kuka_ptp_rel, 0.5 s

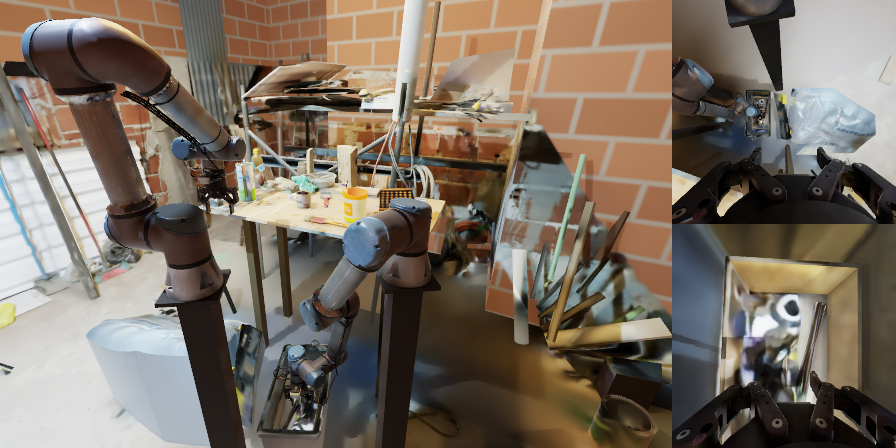R joints 126 58 19 -166 -90 48, 257 50 83, -1 0 -100, 19 98 -1, 67. L joints 70 -97 136 -128 -90 -8, 377 311 1002, 0 0 -100, 19 98 0, 87. Camera -806 -23 1443, 92 -9 -39, -10 -100 -1

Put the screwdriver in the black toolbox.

R: PTP_REL {A1 2.38, A2 -19.41, A3 36.87, A4 -19.64, A5 -2.03, A6 2.35}
R: GRIP(67.5)
L: GRIP(86.7)
